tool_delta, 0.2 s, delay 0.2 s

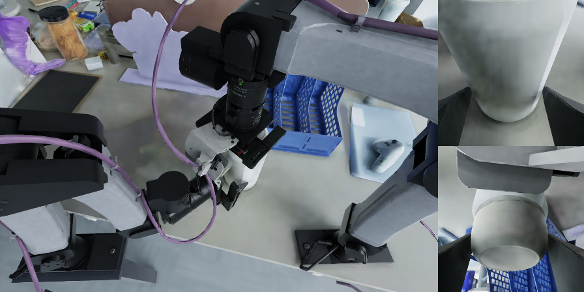R 70 368 274, 0 100 2, -73 -1 69, 83. L 46 493 255, 77 9 64, 64 0 -77, 81. Camera 555, 2 83 56, 100 -2 0

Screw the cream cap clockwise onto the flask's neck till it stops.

R502500508504501551459 L498503504500499501496
